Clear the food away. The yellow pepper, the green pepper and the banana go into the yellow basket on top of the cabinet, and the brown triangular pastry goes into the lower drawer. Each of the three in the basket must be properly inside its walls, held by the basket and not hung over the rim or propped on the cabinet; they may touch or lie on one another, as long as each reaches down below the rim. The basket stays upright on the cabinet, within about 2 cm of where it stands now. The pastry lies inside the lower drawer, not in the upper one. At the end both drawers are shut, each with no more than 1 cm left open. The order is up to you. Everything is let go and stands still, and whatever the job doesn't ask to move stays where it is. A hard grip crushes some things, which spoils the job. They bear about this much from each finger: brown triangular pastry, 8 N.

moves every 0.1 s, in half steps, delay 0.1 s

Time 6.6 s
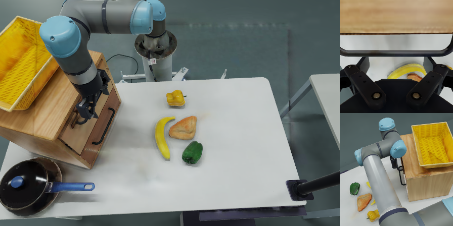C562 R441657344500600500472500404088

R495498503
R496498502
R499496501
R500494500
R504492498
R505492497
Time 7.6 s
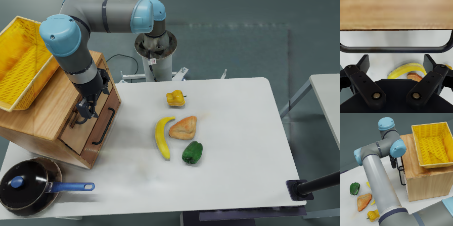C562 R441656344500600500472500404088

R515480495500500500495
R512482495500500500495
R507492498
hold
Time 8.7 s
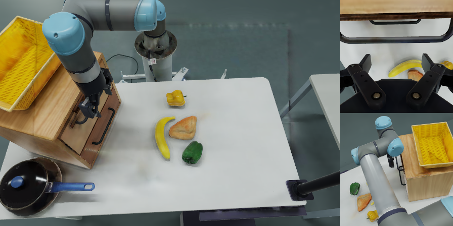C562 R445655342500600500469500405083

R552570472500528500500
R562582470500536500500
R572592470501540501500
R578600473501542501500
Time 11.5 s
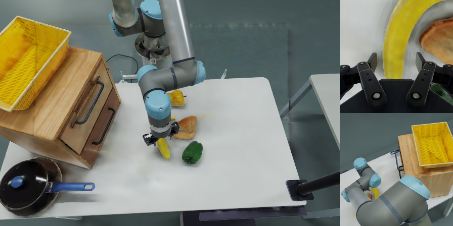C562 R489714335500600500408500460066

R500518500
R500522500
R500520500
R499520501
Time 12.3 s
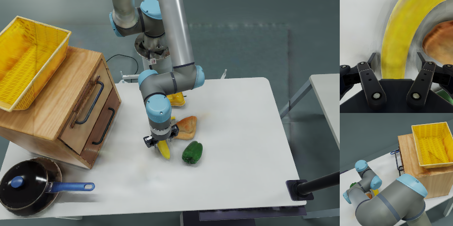C562 R489720335500600500408500460059

R500500500500500500460
R500500500501500501462
R500500500501500501462
R500500500500500500462
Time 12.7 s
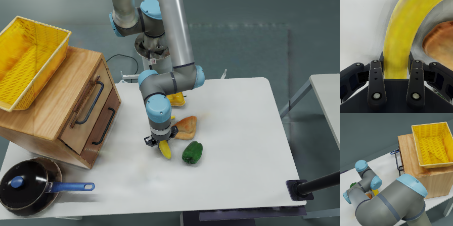C562 R489720335500600500408500460038

hold
hold
hold
hold
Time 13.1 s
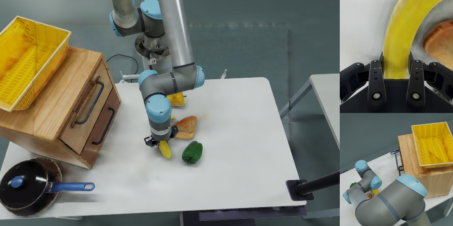C562 R489720335500600500408500460038

R500490503
R500480503
R500472500
R501470496
R501468496
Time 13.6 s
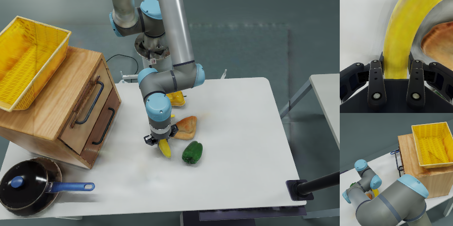C562 R489717335500600500408500460038

R500468497
R501476499
R500488497
R500494497
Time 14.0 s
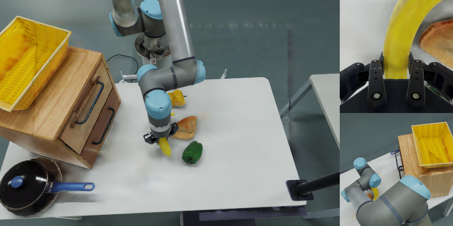C562 R489713335500600500408500460038

R500496497
R503496497
R503496497
R501496499
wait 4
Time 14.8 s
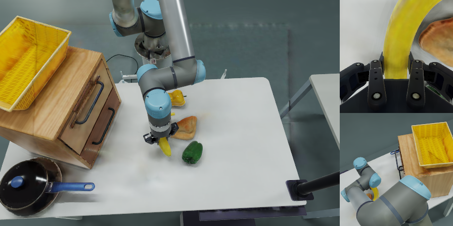C562 R489713335500600500408500460038

R494490495500502500490
R478466486500506500490
R453426472500514500490
R426386463500520500490
R400348462500524500490
R378318472500528500490
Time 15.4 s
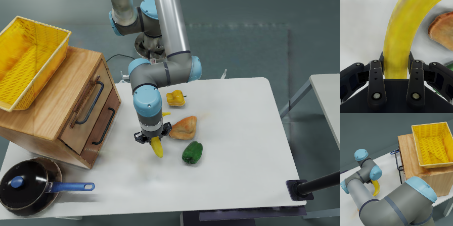C562 R480699330500600500405500468038

R362294489500532500490
R353282514500534500490
R351274541500532500490
R358280566500532500490
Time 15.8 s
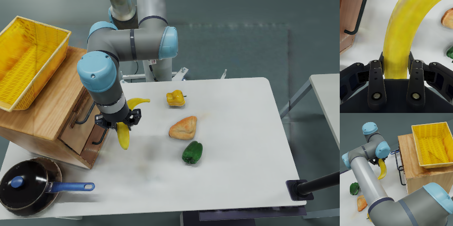C562 R456662329500600500401500487038

R370292585500530500490
R388316596500528500490
R409346593500522500490
R435384579500518500490
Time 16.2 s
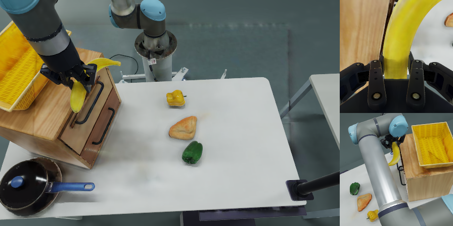C562 R433625344500600500400500505038

R462428552500512500490
R483468525
R495492506
hold
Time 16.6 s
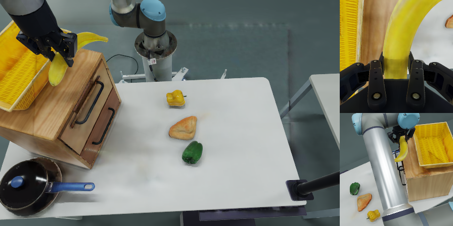C562 R426613352500600500401500512038

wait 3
R470502503
R400500516500508500490
R312502536500514500490
R258502560500520500490
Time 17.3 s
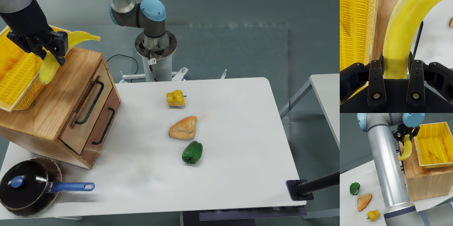C562 R416613354500600500401500514038

R264506576500518500490
R332506565501514499490
R418506534501506499490
R479504508
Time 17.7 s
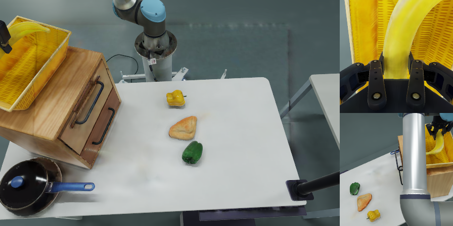C562 R380613366500600500403500525038

hold
hold
hold
R500514500
R500524500
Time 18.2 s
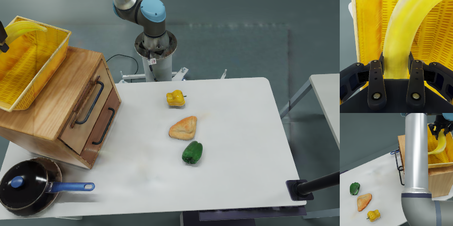C562 R378613366500600500403500525038

R500530500
R501526501
R501526501
R501526501
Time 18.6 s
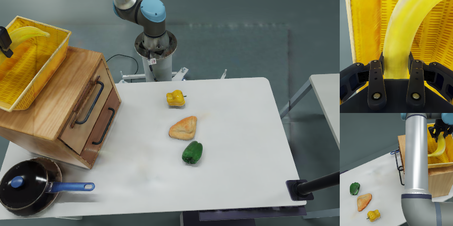C562 R378619366501600501403500525038

R500526500
R501528501
R501528501
R501526501
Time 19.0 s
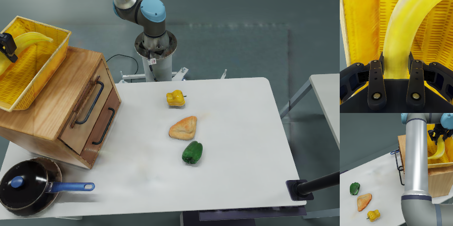C562 R378624366501600501403500525038

R500526500
R500526500
R501528501
R501526501
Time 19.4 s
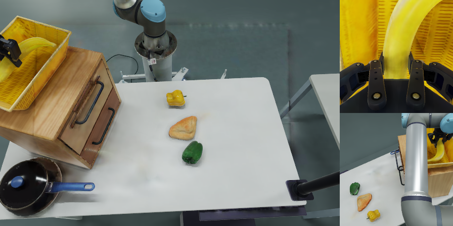C562 R378629366501600501403500525038

R501526501
R501526499
R501522501
R501518501
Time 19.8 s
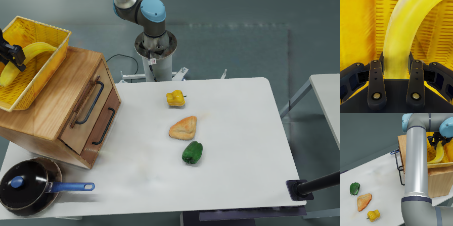C562 R378635366501600501403500525038

R501508501
hold
R500498500499500501514
R500498500500500500510
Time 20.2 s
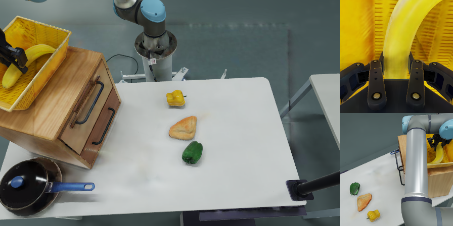C562 R378636366501600500403500525038

R500498500500500500510
R501500499500500500507
R501492499
R500482500
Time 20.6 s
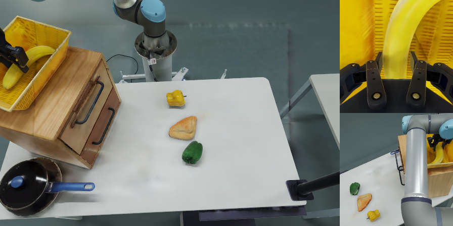C562 R378636366500600500403500525048

R499468501
R500470500
R499472499
R499474499
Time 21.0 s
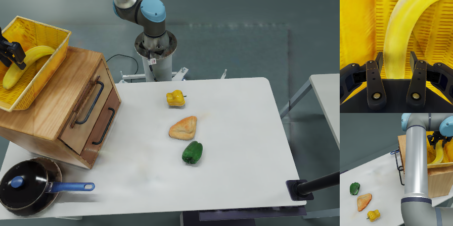C562 R379631366500600500403500525048

R499472499
R499472501
R499472501
R499474499
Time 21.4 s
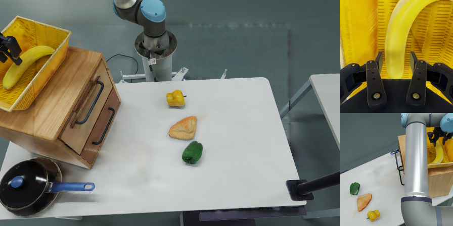C562 R379625366500600500403500525048

R499472499
R499472499
R499472501500500500540
R497474500500500500540
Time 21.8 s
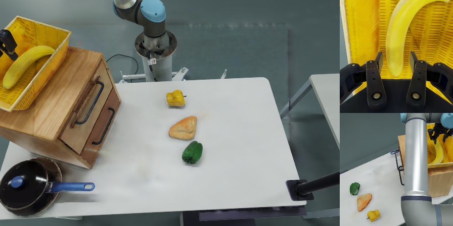C562 R379621366500600500403500525048

R497484500500500500540
R499494499500500500528
R500502500501500499516
hold
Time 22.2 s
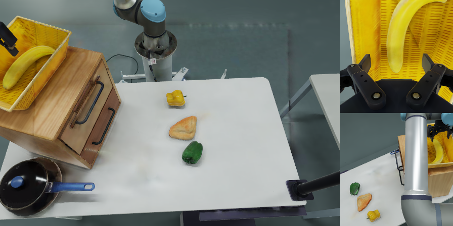C562 R378618366500600500403500525086

hold
hold
hold
R530496497500496500500
R609488492500484500500
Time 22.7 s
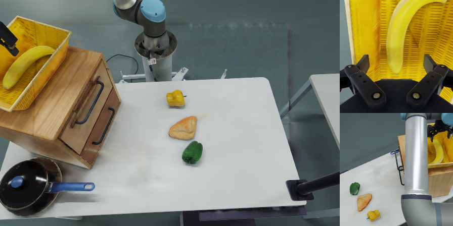C562 R379618366501600500403501524088

R708482501500468500500
R773482524499454501500
R779496554499450501500
R733508569499456501500
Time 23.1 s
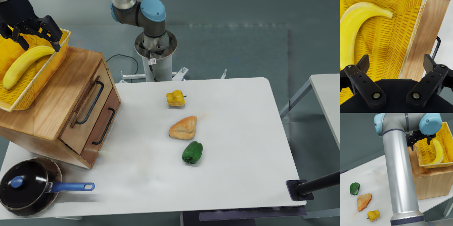C562 R421616369500600500400500500088

R651512559500470500500
R566506532500486500500
R516500509
hold
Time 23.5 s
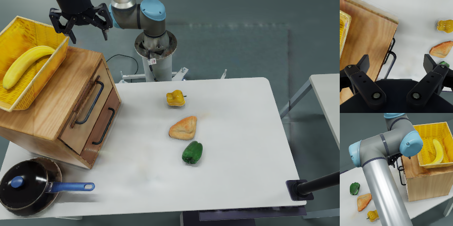C562 R440618377500600500401500487088

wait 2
R511510494500494500500
R537542477500478500500
R578590457500454500500
R619638448500430500500
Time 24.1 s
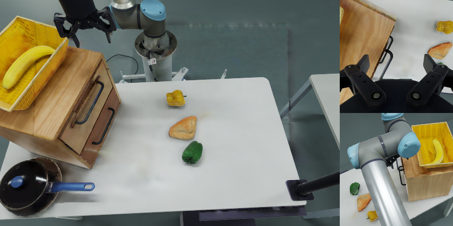C562 R444622374500600500402500479088

R653676454500412500500
R676700474500400500500
R686714505500394500500
R681714538500390500500
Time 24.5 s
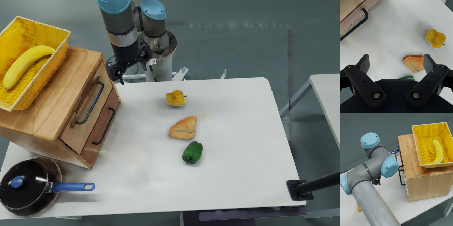C562 R471654367500600500428500431088

R662706567501394501500
R632682586501402501500
R600652589501416501500
R567614578500434500500
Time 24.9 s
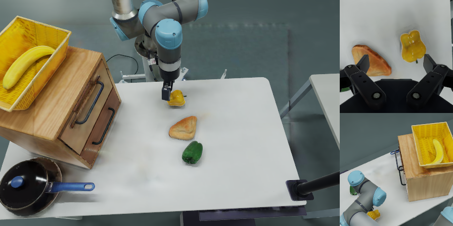C562 R499689379500600500484500401088

R538570553500458500500
R516530525500482500500
R505506507
R500500500
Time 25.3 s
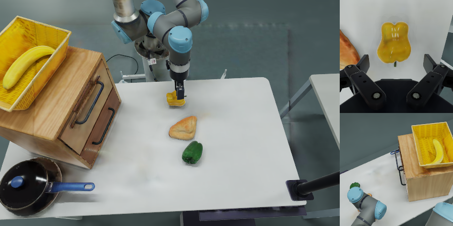C562 R506701388500600500509500400088

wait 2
R500512500500502500500
R499522499500506500500
R497532500500508500500
R497532500
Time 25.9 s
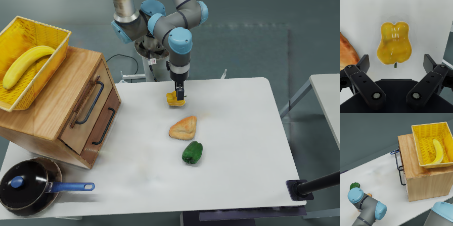C562 R506703388500600500507500400088

R499534501
R500532500
R500532500
R500530500
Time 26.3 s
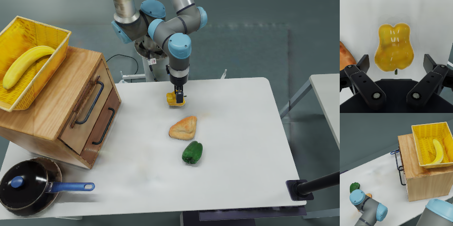C562 R506709387500600500505500400088

R499522501
R499520501
R499520501
R499522501
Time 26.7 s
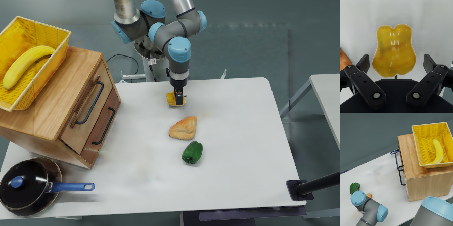C562 R506712387500600500505500400088

R499518501
R500518500
R500514500
R500508500500500500460
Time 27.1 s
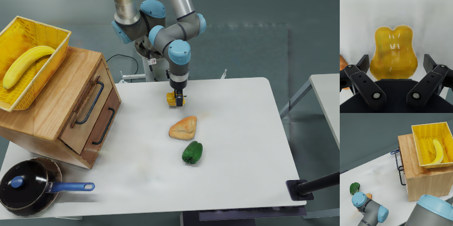C562 R506716387500600500505500400088

R499502501500500500460
R499502501500500500460
R499500501500500500460
R499502501501500501460
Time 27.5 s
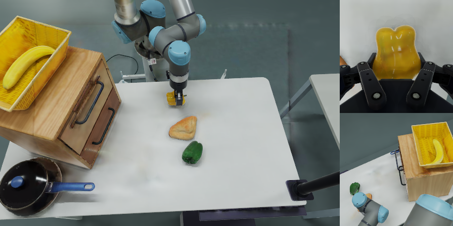C562 R506716387500600500505500400065

R499502501501500501460
R499502501501500501460
R499502501500500500460
hold
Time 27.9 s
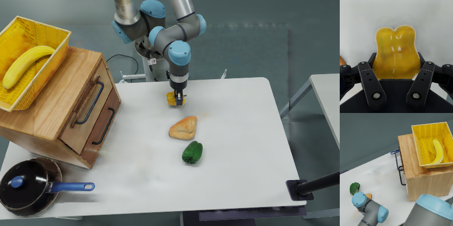C562 R506716387500600500505500400065

hold
hold
hold
R499492501
R499482501
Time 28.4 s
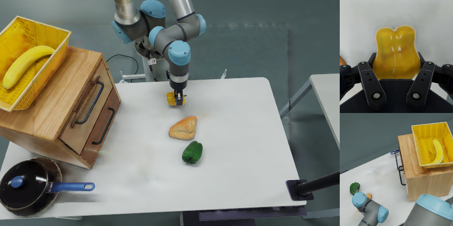C562 R506716388500600500505500400065

R500474500
R503472497
R500472497
R501472499
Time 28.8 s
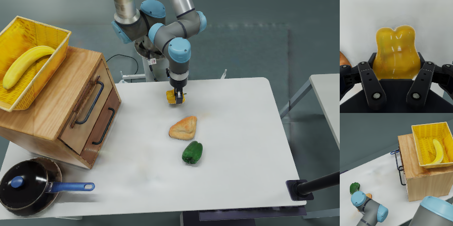C562 R506712388500600501505501400065

R501482499
R501490499
hold
hold
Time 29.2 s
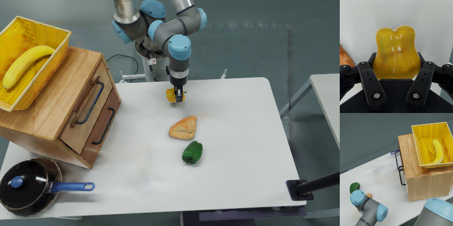C562 R506709388500600500505500400065

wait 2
R498492490500506500490
R488472471500518500490
R471442445500536500490
R450408421500556500490
R427376405500572500490
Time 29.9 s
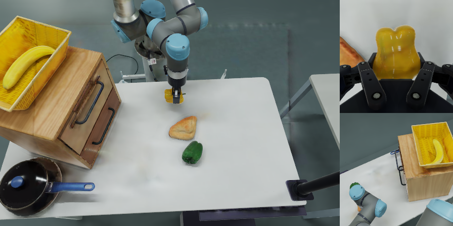C562 R503702381500600500491500400065

R399344399500586500490
R372320410500594500490
R347302428500600500490
R329290454500604500490
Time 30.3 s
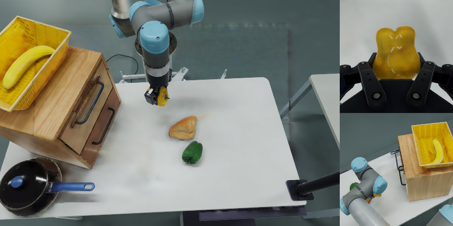C562 R484674364500600500441500419065

R319286483500604500490
R322292516500600500490
R335308543500592500490
R355330561500582500490
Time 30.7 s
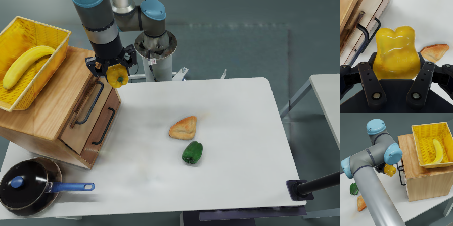C562 R453636362500600500405500470065

R382358566500570500490
R414394560500552500490
R450436541500532500490
R478474518500514500490
